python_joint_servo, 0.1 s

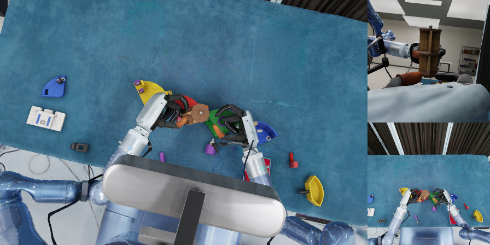R joints 38 -100 11 -75 -85 67 65, 405 -50 209, -6 97 24, 99 4 12, 21, tips 3 102 109, -8 121 133, -13 79 74, -29 85 66, -47 88 59. L joints -26 -103 -28 -108 62 60 6, 400 22 239, 9 -99 -9, 99 8 12, 3, tips -4 106 103, 14 114 130, 23 76 92, 36 81 76, 55 87 71. Camera 216 -5 1103, 18 4 -98, 23 -97 0
right.servo_j([0.659, -1.743, 0.197, -1.311, -1.492, 1.175, 1.136])
right.gripper.move(0.021)
right.move_thumb(0.003, 0.102, 0.109)
right.move_index(-0.008, 0.121, 0.133)
right.move_middle(-0.013, 0.079, 0.074)
right.move_ring(-0.029, 0.085, 0.066)
right.move_little(-0.047, 0.088, 0.059)
left.servo_j([-0.462, -1.803, -0.494, -1.878, 1.077, 1.050, 0.099])
left.gripper.move(0.003)
left.move_thumb(-0.004, 0.106, 0.103)
left.move_index(0.014, 0.114, 0.130)
left.move_middle(0.023, 0.076, 0.092)
left.move_ring(0.036, 0.081, 0.076)
left.move_little(0.055, 0.087, 0.071)

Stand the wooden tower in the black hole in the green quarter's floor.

right.servo_j([0.662, -1.743, 0.195, -1.309, -1.496, 1.175, 1.137])
right.gripper.move(0.019)
left.servo_j([-0.471, -1.847, -0.491, -1.842, 1.112, 1.049, 0.071])
left.gripper.move(0.000)
left.move_middle(0.023, 0.076, 0.091)
